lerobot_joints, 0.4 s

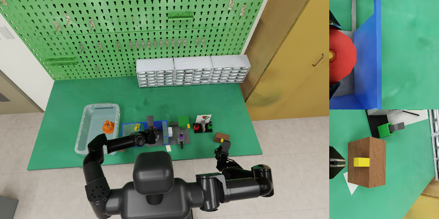R joints -16 -81 82 -105 -89 -32 -38, 367 -487 73, 74 -29 -61, -36 -93 0, 0. L joints -65 26 -97 -93 118 5 67, 513 17 130, 57 0 -82, 0 -100 0, 78. Camera -109 -39 1425, 53 -3 -85, -8 -100 -1
{"right_j1.pos": -15.7, "right_j2.pos": -80.8, "right_j3.pos": 82.0, "right_j4.pos": -104.7, "right_j5.pos": -88.9, "right_j6.pos": -32.1, "right_j7.pos": -37.7, "right_grip.pos": 0, "left_j1.pos": -64.8, "left_j2.pos": 25.5, "left_j3.pos": -97.3, "left_j4.pos": -93.0, "left_j5.pos": 117.9, "left_j6.pos": 5.0, "left_j7.pos": 66.8, "left_grip.pos": 73}

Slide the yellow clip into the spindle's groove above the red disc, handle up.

{"right_j1.pos": -15.7, "right_j2.pos": -80.8, "right_j3.pos": 82.0, "right_j4.pos": -104.7, "right_j5.pos": -89.0, "right_j6.pos": -32.1, "right_j7.pos": -37.7, "right_grip.pos": 0, "left_j1.pos": -64.7, "left_j2.pos": 25.3, "left_j3.pos": -97.5, "left_j4.pos": -92.6, "left_j5.pos": 117.8, "left_j6.pos": 5.0, "left_j7.pos": 66.7, "left_grip.pos": 91}
